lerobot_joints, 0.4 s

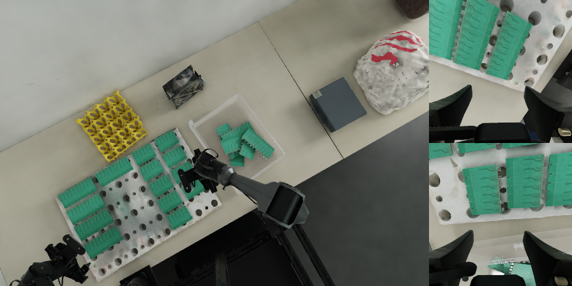R joints 34 99 -61 5 56 -55, 249 -117 92, -4 5 -100, 99 -9 -4, 78. L joints 30 84 -49 -1 61 97, 203 407 128, -1 -1 -100, -92 -38 1, 82. Camera 194 -121 1111, 13 -8 -99, -48 -88 0
{"right_j1.pos": 33.5, "right_j2.pos": 99.1, "right_j3.pos": -61.1, "right_j4.pos": 5.3, "right_j5.pos": 55.7, "right_j6.pos": -54.9, "right_grip.pos": 79, "left_j1.pos": 29.6, "left_j2.pos": 83.6, "left_j3.pos": -48.8, "left_j4.pos": -0.5, "left_j5.pos": 61.2, "left_j6.pos": 97.2, "left_grip.pos": 83}

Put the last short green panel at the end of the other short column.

{"right_j1.pos": 19.0, "right_j2.pos": 94.3, "right_j3.pos": -55.0, "right_j4.pos": 10.7, "right_j5.pos": 54.9, "right_j6.pos": -29.9, "right_grip.pos": 78, "left_j1.pos": 29.6, "left_j2.pos": 83.6, "left_j3.pos": -48.8, "left_j4.pos": -0.5, "left_j5.pos": 61.2, "left_j6.pos": 97.2, "left_grip.pos": 83}
